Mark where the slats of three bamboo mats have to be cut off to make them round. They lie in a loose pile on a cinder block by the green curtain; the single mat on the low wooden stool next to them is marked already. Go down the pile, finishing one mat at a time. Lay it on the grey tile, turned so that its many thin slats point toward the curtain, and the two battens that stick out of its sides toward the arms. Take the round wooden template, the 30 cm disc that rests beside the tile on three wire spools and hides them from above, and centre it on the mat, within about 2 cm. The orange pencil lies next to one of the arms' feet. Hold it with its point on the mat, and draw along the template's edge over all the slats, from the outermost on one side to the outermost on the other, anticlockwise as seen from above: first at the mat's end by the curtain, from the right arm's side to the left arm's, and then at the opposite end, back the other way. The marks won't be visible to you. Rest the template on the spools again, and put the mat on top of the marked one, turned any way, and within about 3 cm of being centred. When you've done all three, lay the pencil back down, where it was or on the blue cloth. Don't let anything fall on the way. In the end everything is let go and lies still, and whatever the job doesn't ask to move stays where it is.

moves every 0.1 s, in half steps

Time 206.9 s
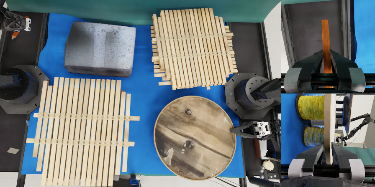C576 R595671258401511489488401500010 L388676364503594534600500491011

R497498507
R498498504
R498498504
hold
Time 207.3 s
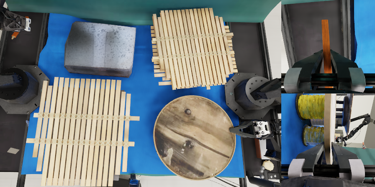C576 R595671259401511489489401500010 L388676364503594534600500490011

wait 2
R500500500500500500523
R503498501500500500523
R521496508500502500517
R541496512501504497500
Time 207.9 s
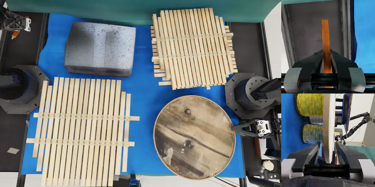C576 R596670260401511491489401498031 L388676364503594534600500490011

R551486518498508501500
R553478521497512507500
R538460531498520515500
R524446539498526523500
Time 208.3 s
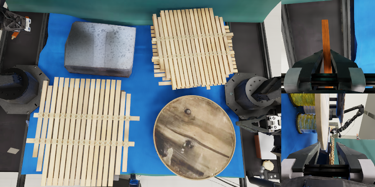C576 R603664266400503500497400499031 L388676364503594534600500490011

R492442547496534517500
R466442552497538507500
R435448554496540498500
R417450552496538493500
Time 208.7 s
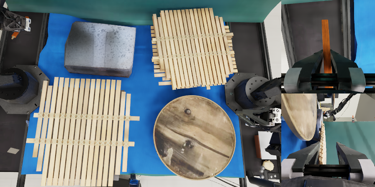C576 R596654275403500523500400500031 L388676364503594534600500490011

R401456533496526490500
R394460514495516489500
R384462494494504487493
R374462479494498487493
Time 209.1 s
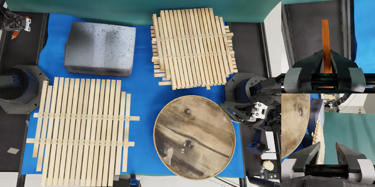C576 R577648280406509534491400500027 L388676364503594534600500490011

R366460466493490488500
R361458450491484489500
R357456440489480490500
R355456437491478489500
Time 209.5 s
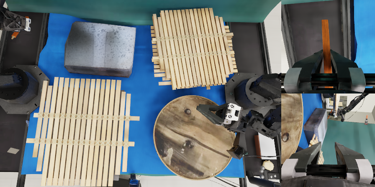C576 R554643275406519528481402502025 L388676364503594534600500490011

R353456433491476489500
R353456433493476488500
R351454435494474490500
R351452435492474491500
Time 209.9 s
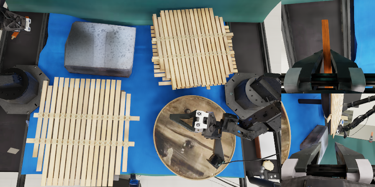C576 R530639266406529515471404502025 L388676364503594534600500490011

R363452442492478491500
R373452447491480494500
R402458455492484495500
R425462466493488500500
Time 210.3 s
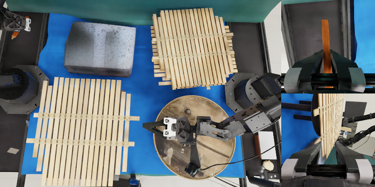C576 R511636260407537505463407500025 L388676364503594534600500490011

R455466476492494503500
R473470484495496503500
R482472490496498505500
R485472491497498507500
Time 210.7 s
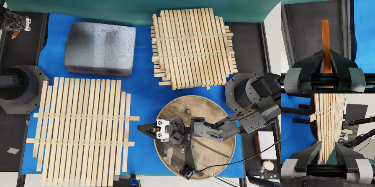C576 R508636258408538504462408501025 L388676364503594534600500490011

R486472492497498507500
R486470492495498508500
R491478494496498505500
R495488496
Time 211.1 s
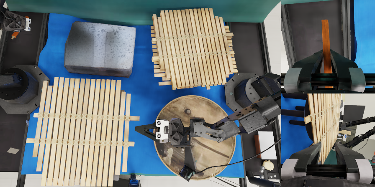C576 R507633257407536502464407501025 L388676364503594534600500490011

R496492498
R498496501
hold
hold
